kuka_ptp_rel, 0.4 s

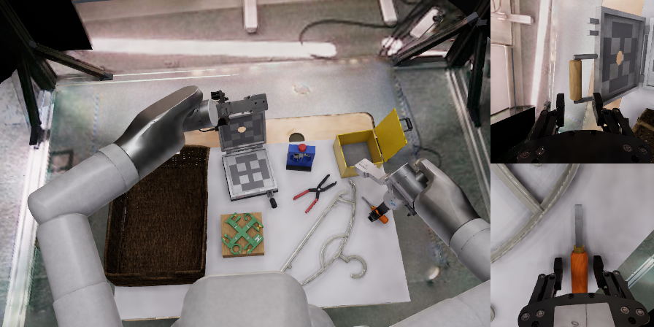R joints 52 66 -81 -85 55 59 19, 374 -390 17, 5 3 -100, 52 -85 0, 36. L joints -95 18 108 -70 -43 39 -24, 630 24 235, 56 -24 -80, -83 -12 -55, 31. Camera 14 -5 1238, 41 -1 -91, -7 -100 -2

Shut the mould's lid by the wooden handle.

R: PTP_REL {A1 -8.33, A2 10.04, A3 1.79, A4 -6.17, A5 5.39, A6 -21.74, A7 -4.30}
R: GRIP(36.0)
L: PTP_REL {A1 1.81, A2 -2.50, A3 0.66, A4 4.80, A5 0.54, A6 -2.39, A7 -0.30}
L: GRIP(31.3)
